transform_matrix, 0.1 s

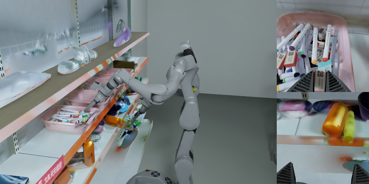R 285 -227 -230, 65 0 -76, 0 -100 0, 119. L 485 373 106, 69 8 -72, 11 -99 0, 23. Base. Camera -171 1831 803, 18 -92 -34, -98 -20 0
right matrix: 0.761 0.002 0.649 0.285 0.001 -1.000 0.003 -0.227 0.649 -0.002 -0.761 -0.230; gripper: 0.119
left matrix: 0.713 0.106 0.693 0.485 0.074 -0.994 0.077 0.373 0.697 -0.004 -0.717 0.106; gripper: 0.023
base: 0.000 0.000 0.000

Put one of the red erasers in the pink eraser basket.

right matrix: 0.762 0.001 0.648 0.284 -0.002 -1.000 0.004 -0.227 0.648 -0.004 -0.761 -0.230
left matrix: 0.681 0.038 0.732 0.481 0.023 -0.999 0.031 0.345 0.732 -0.005 -0.681 0.133; gripper: 0.008
